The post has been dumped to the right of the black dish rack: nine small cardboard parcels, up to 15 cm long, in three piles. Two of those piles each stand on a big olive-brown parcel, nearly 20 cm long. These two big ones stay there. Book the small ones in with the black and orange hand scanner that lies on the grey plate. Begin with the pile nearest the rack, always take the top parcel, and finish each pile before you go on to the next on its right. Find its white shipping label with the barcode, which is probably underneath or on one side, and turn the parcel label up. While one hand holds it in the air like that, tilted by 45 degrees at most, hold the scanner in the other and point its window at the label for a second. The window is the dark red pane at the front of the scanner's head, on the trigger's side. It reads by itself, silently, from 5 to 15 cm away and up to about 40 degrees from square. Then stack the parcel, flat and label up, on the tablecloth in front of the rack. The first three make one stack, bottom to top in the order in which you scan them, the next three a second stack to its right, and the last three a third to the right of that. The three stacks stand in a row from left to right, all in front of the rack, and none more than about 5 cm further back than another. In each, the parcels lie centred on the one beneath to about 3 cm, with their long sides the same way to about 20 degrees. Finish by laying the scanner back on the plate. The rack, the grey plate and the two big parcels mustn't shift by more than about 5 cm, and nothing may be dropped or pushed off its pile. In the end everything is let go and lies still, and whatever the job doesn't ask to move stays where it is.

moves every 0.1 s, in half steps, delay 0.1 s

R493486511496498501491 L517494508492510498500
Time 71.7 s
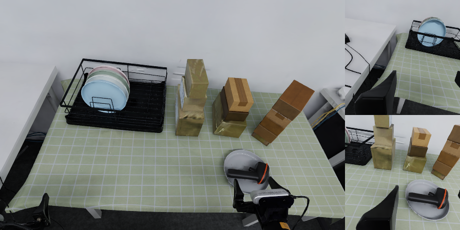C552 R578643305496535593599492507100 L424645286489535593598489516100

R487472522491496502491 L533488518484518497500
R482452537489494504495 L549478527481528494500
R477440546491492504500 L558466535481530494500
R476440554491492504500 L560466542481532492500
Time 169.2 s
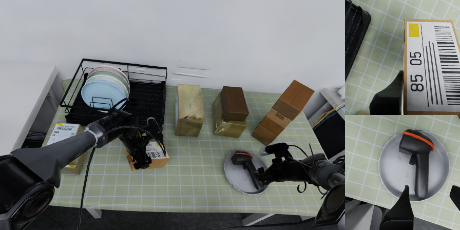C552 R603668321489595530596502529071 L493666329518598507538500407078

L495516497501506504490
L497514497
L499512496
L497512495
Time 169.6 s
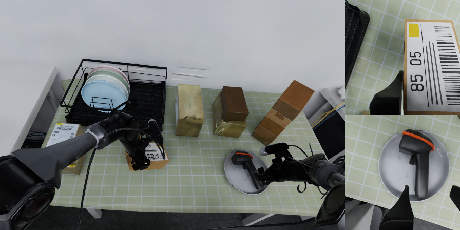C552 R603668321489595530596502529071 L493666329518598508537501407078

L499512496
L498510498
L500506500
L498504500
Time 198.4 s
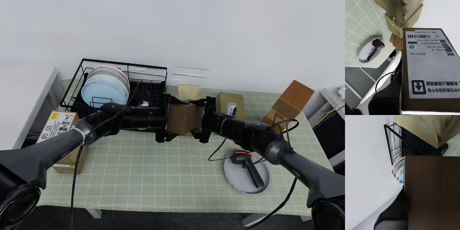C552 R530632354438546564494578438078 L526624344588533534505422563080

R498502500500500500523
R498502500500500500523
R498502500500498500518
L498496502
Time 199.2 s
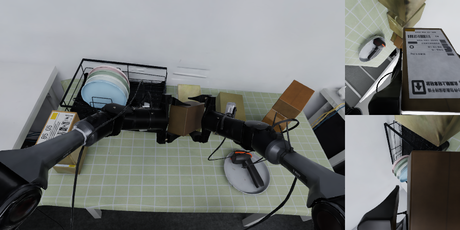C552 R529631354437545563494578438099 L527625344588533533505424564080

R502504500 L498496500
R513496489 L498496500
R523488479 L498496500
R535480465
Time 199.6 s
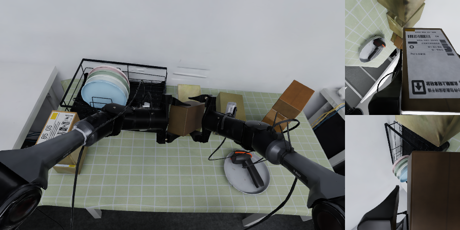C552 R531630353437545564493578438099 L527625344588533533505423564080

R541476456
R546476451
R546478451498498498500
R549496454501492486500
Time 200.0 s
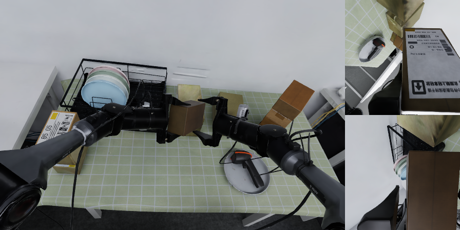C552 R538625346437544564494579439099 L527624344588533533505423563080

R553512456503484476500
R556530461505478466500 L499510496508508508490
R557538466506474462500 L496520489517514516490
R556542467507470459471 L495528485525520524490
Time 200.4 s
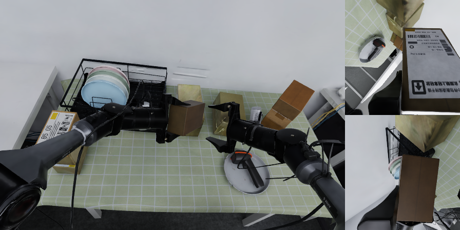C552 R547627341438551560511581442099 L526625344588534532508421561080

R556544469507470459471 L496534481528524529490
R556544471507468459484 L495538478529526533490
R557544474509468459500 L495538478531528534490
R559546476507468461500 L495538478531528534490
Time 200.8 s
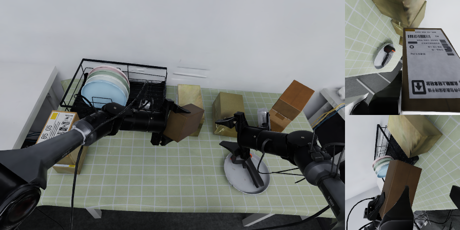C552 R557634336442563552541577452071 L524631340585545527531416544080

R559544476507468461500 L496536481532528532490
R559544476507468461500 L496534483532528532490
R561544477507468461500 L498534481532528532490
R562542477507468461500 L498534481532530532490
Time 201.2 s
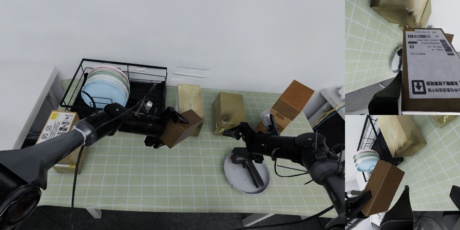C552 R565639332447571546561570463071 L523636338581554523549417526080

R562542477505468460500 L498534481532530532490
R562542477505468460500 L496534483533528534490
R564542477505468460500 L495534485533528534490
R564540477505468460500 L495534487532528532490
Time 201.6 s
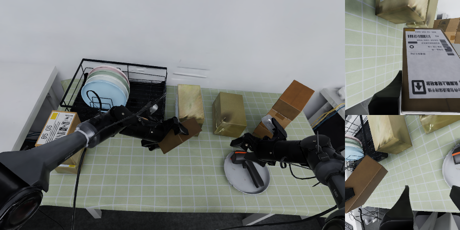C552 R575645329455580540580556478071 L522642334574565519565424504080

R566542480504468462500 L494534488534528532490
R566542478502468462500 L493534492534526532490
R568544478503470460500 L492536492534526532490
R568544478503470460500 L492536492534528532490
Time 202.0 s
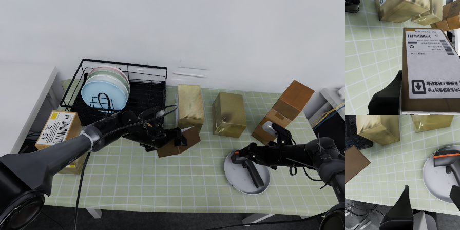C552 R585651325467588535593536498071 L520648331564574518576439479080

R570546479503470460500 L490534492534528530490
R570546479502468462500 L492534492534528530490
R568546478502468462500 L492534492534528530490
R566550482502468462500 L493532494534528530490
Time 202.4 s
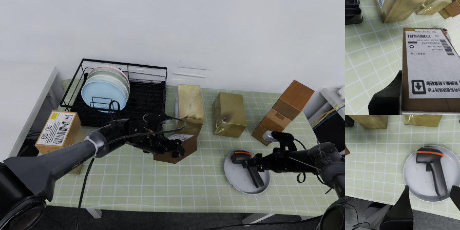C552 R594656323477592532597519514071 L518653329556580520579455460080

R563552485502470462500 L493532496534530530490
R546558496500478471500 L493530496535530528490
R530560503500486482500 L492528498531528525490
R517546506498494489500 L496520501525520518490
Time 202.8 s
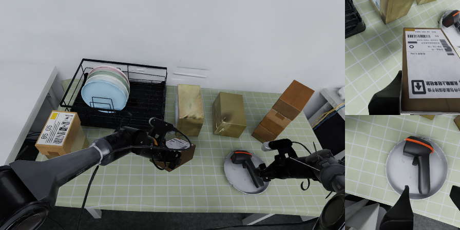C552 R602665321488595530596503529071 L516659326546586524576477439080

R507528504 L496520501525522518490
R503512503 L498522500526524520490
R500508500 L500518500523520515490
R500508500 L500516502521520515490
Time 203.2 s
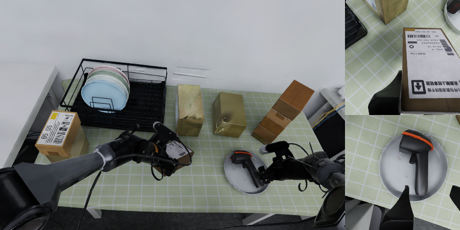C552 R603666322489595530595501530071 L514662325540587528570490430080

R500508500 L502514502520518513490
R500506500 L502516502520518513490
L502514502516516510490
L502514502516516510490
